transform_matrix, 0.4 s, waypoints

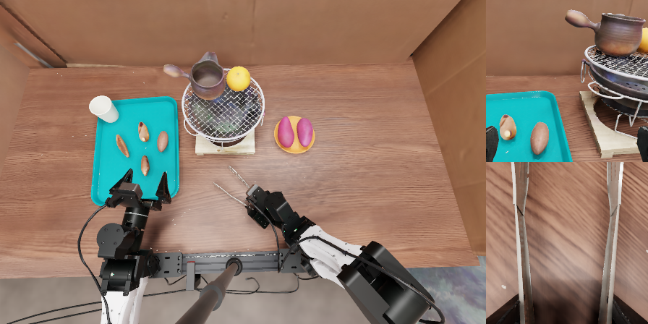R 187 -80 18, 46 51 -73, 74 -67 0, 53. L 242 219 205, 99 -15 -6, -14 -99 5, 93. Camera 66 -30 849, 31 -2 -95, -3 -100 1
right matrix: 0.490 0.742 0.458 0.187 0.539 -0.671 0.509 -0.080 0.685 -0.002 -0.728 0.018; gripper: 0.053
left matrix: 0.066 -0.144 0.987 0.242 0.044 -0.988 -0.147 0.219 0.997 0.054 -0.058 0.205; gripper: 0.093

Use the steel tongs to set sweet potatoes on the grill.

right matrix: 0.471 0.741 0.478 0.187 0.521 -0.671 0.527 -0.080 0.712 0.001 -0.702 0.026; gripper: 0.051
left matrix: 0.065 -0.144 0.987 0.242 0.044 -0.988 -0.147 0.219 0.997 0.053 -0.058 0.205
